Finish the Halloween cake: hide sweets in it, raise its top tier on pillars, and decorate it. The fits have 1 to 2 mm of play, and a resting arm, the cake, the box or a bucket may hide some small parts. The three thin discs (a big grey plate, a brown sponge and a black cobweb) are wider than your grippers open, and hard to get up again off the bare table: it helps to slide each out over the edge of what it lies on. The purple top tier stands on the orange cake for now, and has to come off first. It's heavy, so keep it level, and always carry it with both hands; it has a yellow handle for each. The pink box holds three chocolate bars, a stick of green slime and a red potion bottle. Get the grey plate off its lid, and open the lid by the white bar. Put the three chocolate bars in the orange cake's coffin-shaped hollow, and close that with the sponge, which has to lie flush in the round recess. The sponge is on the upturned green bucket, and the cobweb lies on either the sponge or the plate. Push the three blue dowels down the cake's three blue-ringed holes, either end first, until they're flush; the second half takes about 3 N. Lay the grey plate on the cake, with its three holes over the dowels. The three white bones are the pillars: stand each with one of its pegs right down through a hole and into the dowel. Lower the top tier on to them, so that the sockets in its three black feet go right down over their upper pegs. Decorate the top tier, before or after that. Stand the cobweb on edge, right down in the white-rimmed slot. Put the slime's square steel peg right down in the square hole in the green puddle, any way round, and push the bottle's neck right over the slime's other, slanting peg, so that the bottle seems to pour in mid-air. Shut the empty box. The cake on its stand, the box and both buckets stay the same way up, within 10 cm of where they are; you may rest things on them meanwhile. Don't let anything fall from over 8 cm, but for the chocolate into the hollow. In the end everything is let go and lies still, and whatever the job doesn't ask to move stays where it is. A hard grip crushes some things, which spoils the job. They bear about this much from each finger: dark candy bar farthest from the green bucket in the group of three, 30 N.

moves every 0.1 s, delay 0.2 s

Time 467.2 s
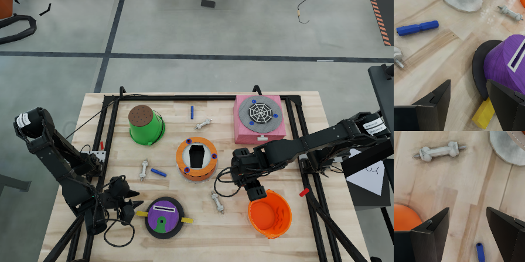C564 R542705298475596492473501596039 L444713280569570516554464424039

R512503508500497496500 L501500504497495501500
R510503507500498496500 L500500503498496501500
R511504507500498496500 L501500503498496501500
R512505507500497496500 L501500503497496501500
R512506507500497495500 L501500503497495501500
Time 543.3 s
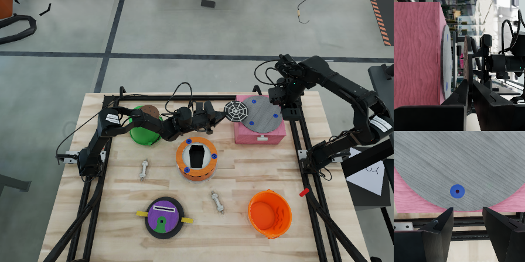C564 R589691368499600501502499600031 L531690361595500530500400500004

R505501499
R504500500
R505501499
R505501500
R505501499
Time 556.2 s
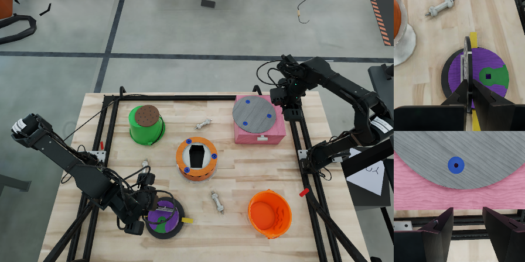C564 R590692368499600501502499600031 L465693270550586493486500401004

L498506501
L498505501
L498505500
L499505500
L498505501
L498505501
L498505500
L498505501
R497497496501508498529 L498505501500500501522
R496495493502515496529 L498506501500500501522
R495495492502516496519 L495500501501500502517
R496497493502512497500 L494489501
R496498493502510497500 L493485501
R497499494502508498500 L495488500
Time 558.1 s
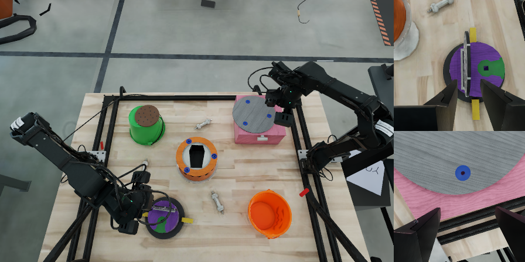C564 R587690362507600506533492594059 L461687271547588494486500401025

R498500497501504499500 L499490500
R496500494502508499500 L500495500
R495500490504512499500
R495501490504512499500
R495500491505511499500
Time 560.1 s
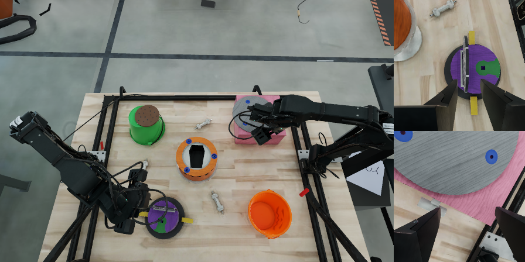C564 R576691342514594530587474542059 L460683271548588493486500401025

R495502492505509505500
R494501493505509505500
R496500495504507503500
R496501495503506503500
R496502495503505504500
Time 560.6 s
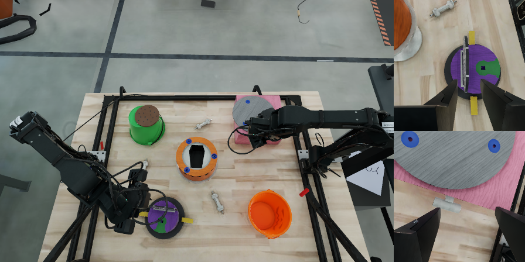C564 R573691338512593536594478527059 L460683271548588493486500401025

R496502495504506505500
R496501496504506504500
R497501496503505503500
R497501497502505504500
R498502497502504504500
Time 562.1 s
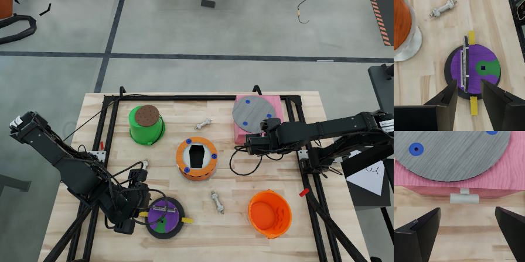C564 R569695333503588547600498499059 L460683271548588493486500401025

hold
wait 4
L503498500499500499500
L512494501497500498500
L526488504496499496500
L539481509494499493500
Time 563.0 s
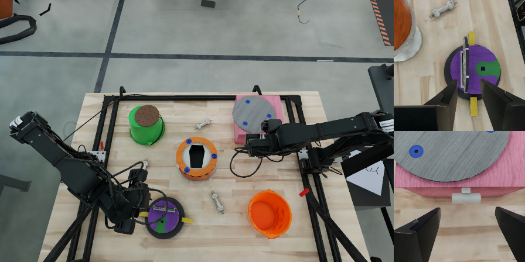C564 R569695332502588548600499497059 L462682271549587492487498401025

L550475516494499490500
L558467524494499486500
L564461536495499483500
L566456549497498480500
L564451561501498478500
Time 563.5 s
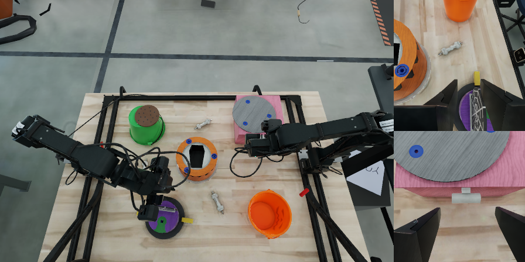C564 R569695332502588548600499497059 L488669281565575485488491401025

L558448572505497477500
L549446580509497476500
L538446585512497477500
L527448586514496478500
L516452581515495481500
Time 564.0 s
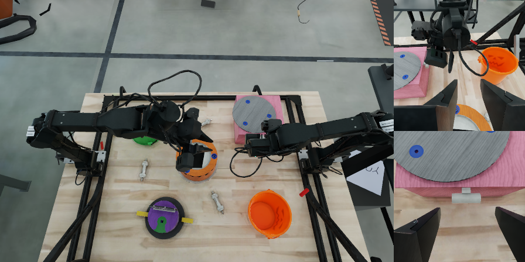C564 R569695332502588548600499497059 L515644318589545493491504401025

L507458573516495484500
L500466561514496487500
L497476545511497491500
L498486525507498495500
L499494510503499498500
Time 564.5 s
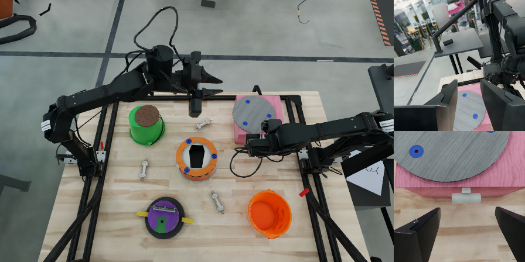C564 R569695332502588548600499497059 L519626352598520507502528404025

hold
hold
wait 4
L502502500501500500500
L507508503505501500500
L513517507509501500500
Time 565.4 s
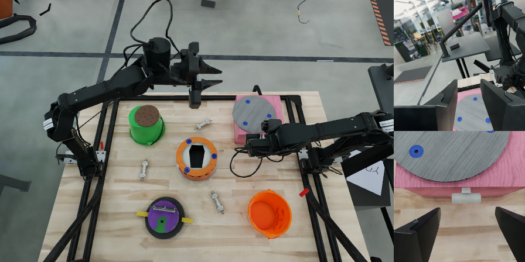C564 R569695332502588548600499497059 L519625355598518509503530405025

L519526510514500499500
L523534512518500499500
L525541512521501499500
L524546513524501500500
L523552512526500500500
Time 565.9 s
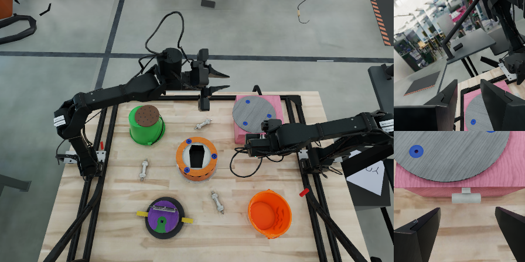C564 R569695332502588548600499497059 L528639359598515510501553415025

L520555510527500499500
L516557509528500499500
L511558506528500500500
L506556503528499500500
L501553501527499499500
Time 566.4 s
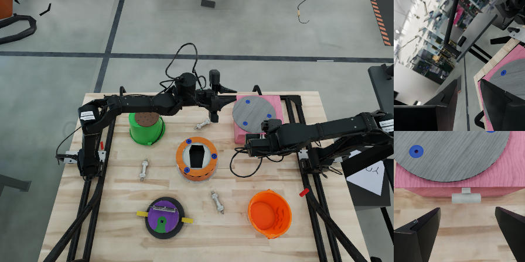C564 R569695332502588548600499497059 L537667363599509513499586449025

L498549500525498500500
L495543499523498500500
L493537498520498500500
L493530497516499500500
L494521498511499500500
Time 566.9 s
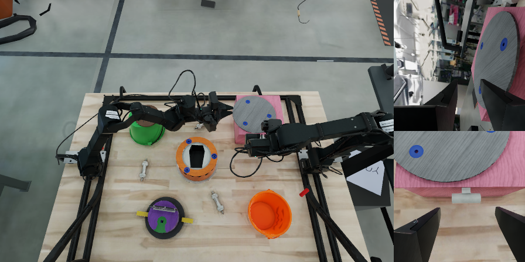C564 R569695332502588548600499497059 L535690363599502516499599489025

L496512499507499500500
L498505500
hold
hold
hold
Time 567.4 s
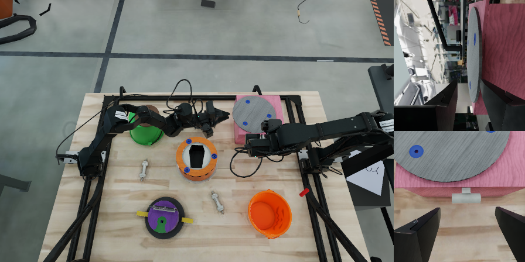C564 R569695332502588548600499497059 L533696362599501517499600500025

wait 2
L502504500
L504507501
L505507501
L503503500
L502502501
L503504501
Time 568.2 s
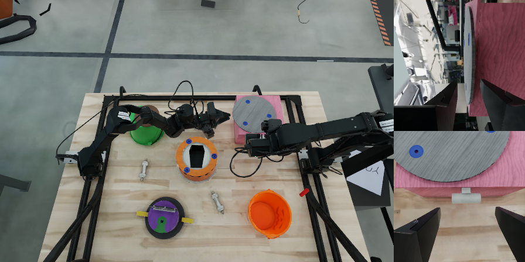C564 R569695332502588548600499497059 L534699362599501517499600500025

L504504501
L504504501
L503501501
L503500501
L504500501
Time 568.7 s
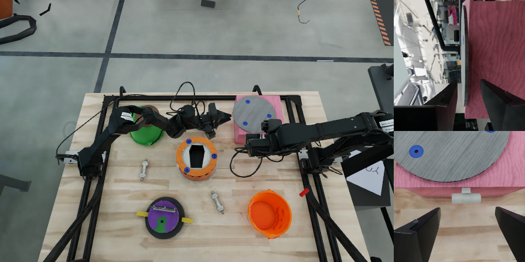C564 R569695332502588548600499497059 L536701363599501517499600500025

L505499501
L505499501
L505500501
L504499501
L505500500
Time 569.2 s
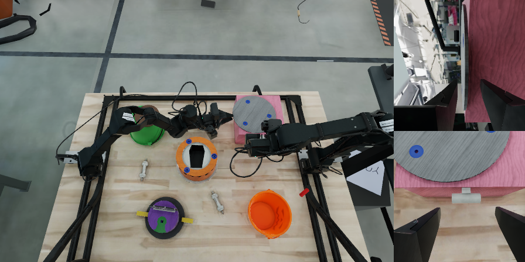C564 R569695332502588548600499497059 L538701363599501517499600500025

L505499501
L505500501
L504499501
L502499500500500500475
L501499500500500500475
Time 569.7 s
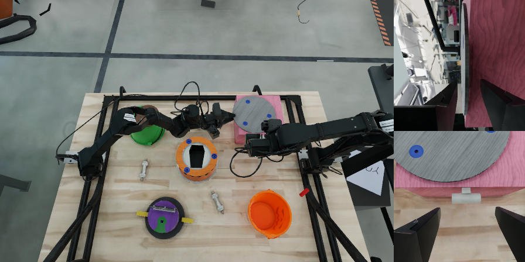C564 R569695332502588548600499497059 L540701363599501517499600500025

L501499500500500500487
L500502501
hold
hold
hold
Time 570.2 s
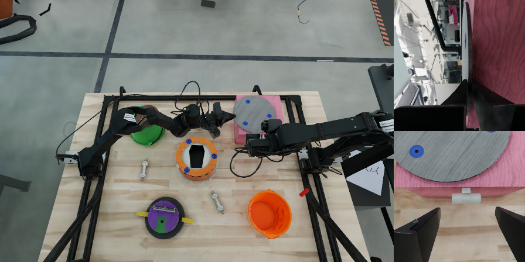C564 R569695332502588548600499497059 L541700363599500517500600501004

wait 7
R501505503 L500496500
R500511506 L500492500
R500513507 L499489500
R499510506 L499489500
R500510505 L497487500
R500510505 L494486498500502499497
R500511506 L492485499
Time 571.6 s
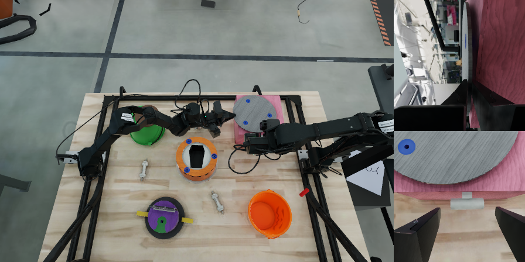C564 R569700335502588548600499497059 L540697363599502517498600500004

R500511506 L491484500
R500507504 L494488499
R499503502501500500460 L493490499501502499497
R499500501500500501460 L490490499
R500500500500500500460 L488487501500502499497
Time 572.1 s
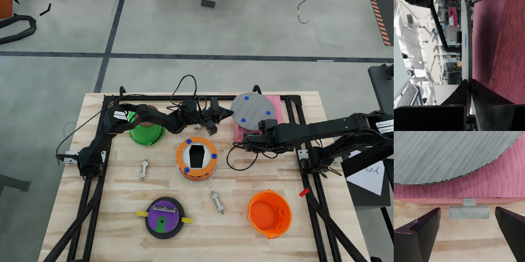C564 R569704337502588548600499497048 L537692363599502515498600500004

R500500500500500500461 L488487499500502500497
R500500500500500500461 L488486500501502500497
R500500500500500500461 L488488500501502500497
L488487499500502499497
L491489500
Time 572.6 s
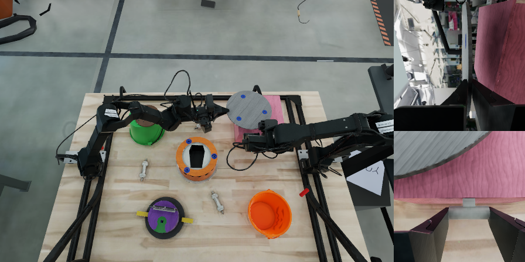C564 R569704337502588548600499497040 L531687363599502512498600500004

L491491499500502499497
L488491497
L487489497501503499497
L487490499
L487489499501502499497
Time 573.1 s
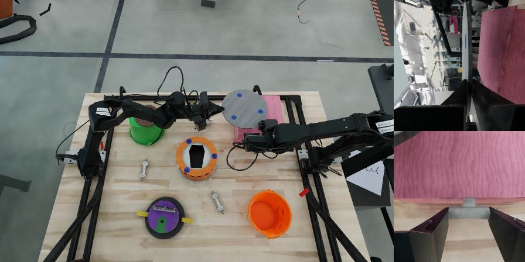C564 R569704337502588548600499497040 L526683362600502509498600500004

L486490498
L486490497500502500497
L490492498
L490494497500502500497
L488494495501503499497
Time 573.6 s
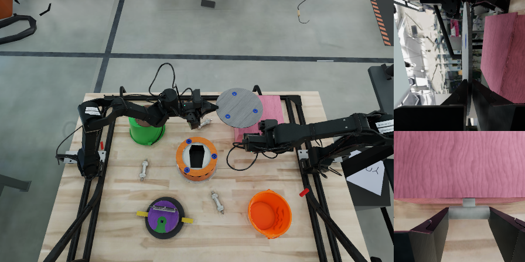C564 R569704337502588548600499497040 L520679362600502505498600500004

L486493494
L486493494500502499497
L487493494500502500497
L487493494501502500497
L487493493501503499497
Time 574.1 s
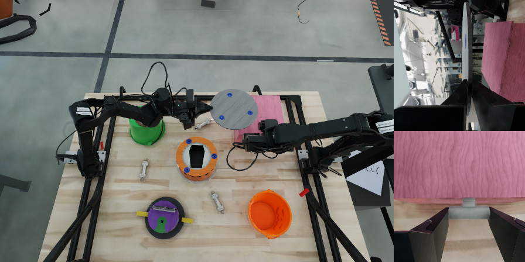C564 R569704337502588548600499497040 L513677359600501502499600500004

L490495495
L490496494
L489496492500502500497
L488496491
L488495490501502499497
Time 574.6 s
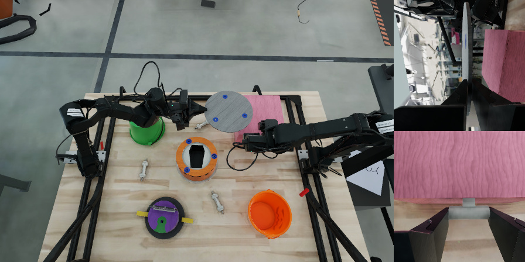C564 R569704337502588548600499497040 L508675356600501499499600500004

L488496490501502499497
L488496490
L488496491500502500497
L490498493
L492497493500502499497
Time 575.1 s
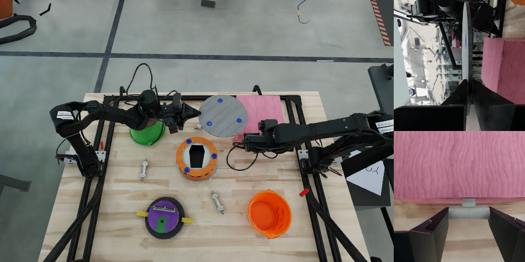C564 R569704337502588548600499497040 L502674351600501496499600500004

L493498492
L493498492
L493497493501501500497
L494497495
L495497495501501499497
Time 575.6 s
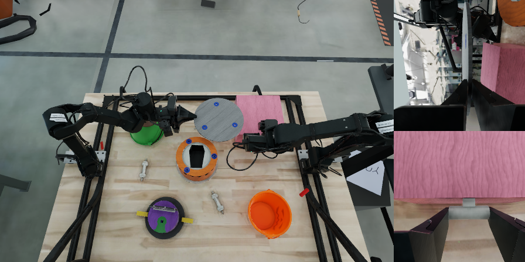C564 R569704337502588548600499497040 L499674347600501493499600500004

L495498495
L496498494500501499497
L496498495
L496498496
L496498496500501499497
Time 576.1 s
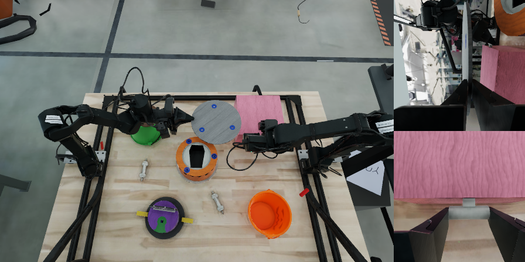C564 R569704337502588548600499497040 L496674345600502492498600500004

L497497496
L497498497
L496498496
L496497496501501500497
L497498497
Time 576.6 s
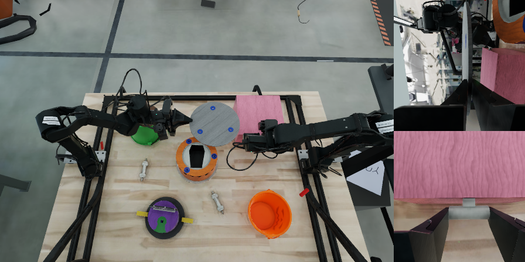C564 R569704337502588548600499497040 L495674343600501491499600500004

L497498497
L496497496
L497497497
L499497499
L500497500
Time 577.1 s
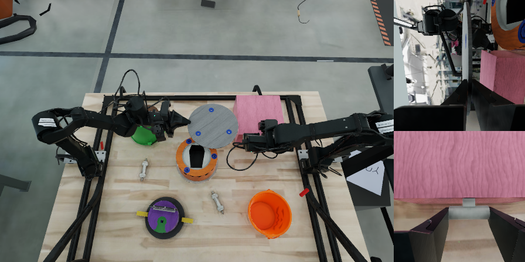C564 R569704337502588548600499497040 L493674342600502490498600500004

L499498500
L500498499
hold
hold
L499498500
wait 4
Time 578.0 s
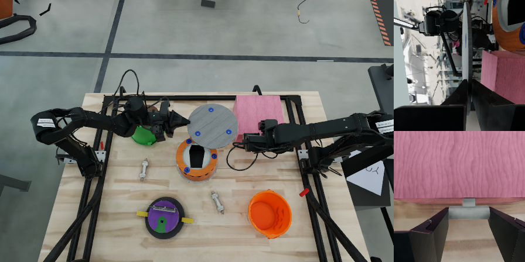C564 R569704337502588548600499497040 L493673342600501490499600500004

R500497500 L496501495500501500497
R501494500 L493501491500502500497
R500491500501500500490 L491501488
R500492501 L491501488500502500497
R500492501 L491500488
R500492501501500500490 L491500489500502500497
R500491501 L491501487
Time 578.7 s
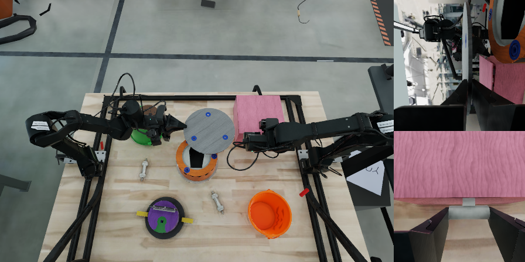C564 R569701337502587549600499497040 L489673337599501488499600500004

R501493500 L492500490
R501491501502500500490 L493500490499501500497
R500488502 L492501489
R500487503 L491501488500502500497
R500487503501500500490 L491500487
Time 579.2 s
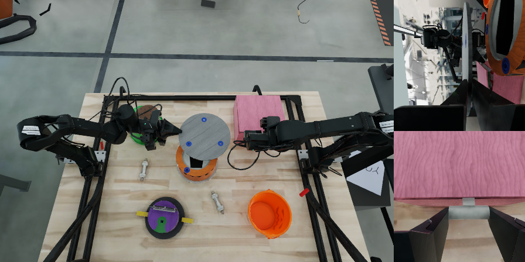C564 R569696338502586551600500497040 L485673331599501485499600500004

R500487503 L491499488500501500497
R500486503502500500490 L491500488500502500497
R500486503 L492501488
R500489503502500500490 L494500490
R501490503 L493500489499502500497
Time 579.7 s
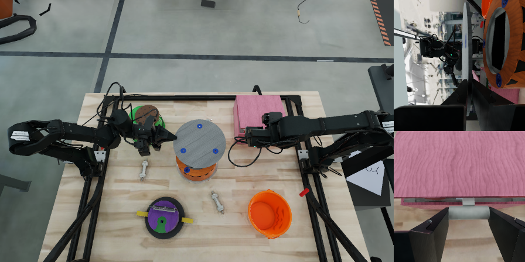C564 R569690339502585552600500497040 L480673325598501482499600500004

R500488504502500500490 L492499490
R500487505 L491500487
R501487505502500500490 L491500487500502500497
R500487505 L492500488
R501488505502500500490 L492500488
